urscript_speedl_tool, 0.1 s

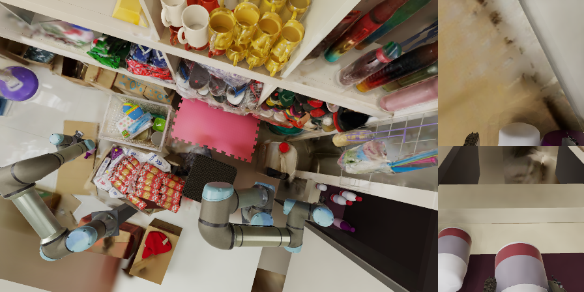R 606 1004 -282, 48 87 -12, 27 -2 96, 38. L -1028 1536 115, -1 100 -1, 79 1 -61, 61. Camera 1601, 4 100 6, 100 -4 0

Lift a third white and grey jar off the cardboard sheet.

speedl(in_tool([-0.008, -0.010, 0.053, -0.02, 0.02, 0.05]), a=5) # right
rq_move(254) # right
speedl(in_tool([0.035, -0.003, 0.033, -0.02, 0.03, 0.03]), a=5) # left
rq_move(77) # left
